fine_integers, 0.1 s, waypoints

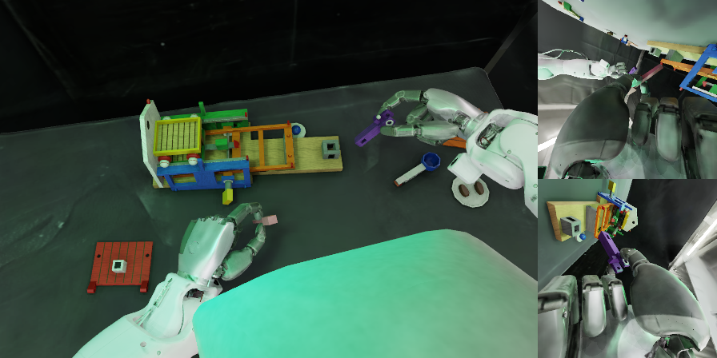R 517 -217 167, 9 92 -39, -91 24 34, 25, tips -45 -78 198, -44 -112 198, -25 -78 97, -5 -81 92, 14 -86 82. L 393 30 106, 39 -80 -46, 89 20 41, 3, tips -40 88 190, -41 99 190, -27 76 99, -5 78 94, 13 84 84. Camera 159 60 799, 41 -7 -91, -17 -98 0
51723,-21728,16743,-11304,18546,11508,2465,-4547,-7799,19764,-4425,-11214,19824,-2521,-7801,9688,-465,-8089,9150,1356,-8626,8167,39311,3035,10588,14798,14474,-4013,327,-4033,8761,18965,-4128,9861,18967,-2651,7611,9855,-547,7843,9396,1283,8424,8393

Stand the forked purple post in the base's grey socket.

52334,-20518,16230,-12699,19136,10257,847,-4553,-7786,19770,-4424,-11208,19822,-2524,-7806,9683,-465,-8089,9150,1356,-8626,8166,39336,3038,10554,14777,14495,-4055,0,-4036,8750,18970,-4131,9870,18972,-2651,7611,9855,-547,7843,9395,1277,8435,8384
